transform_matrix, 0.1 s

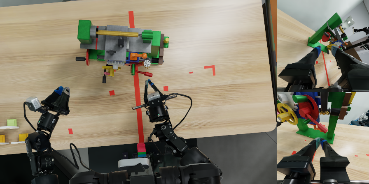R 323 -48 122, 96 20 -22, 21 -98 2, 0. L 312 245 218, 87 -46 -19, -20 -66 72, 31. Camera 175 0 1470, 8 -1 -100, -9 -100 0
right matrix: 0.210 0.207 0.955 0.323 0.061 -0.978 0.199 -0.048 0.976 0.016 -0.218 0.122; gripper: 0.000
left matrix: 0.458 -0.198 0.867 0.312 0.590 -0.662 -0.463 0.245 0.665 0.723 -0.186 0.218; gripper: 0.031

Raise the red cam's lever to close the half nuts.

right matrix: 0.181 0.188 0.965 0.344 0.028 -0.982 0.186 -0.045 0.983 -0.006 -0.183 0.126
left matrix: 0.445 -0.150 0.883 0.330 0.718 -0.529 -0.452 0.239 0.535 0.835 -0.127 0.216; gripper: 0.032
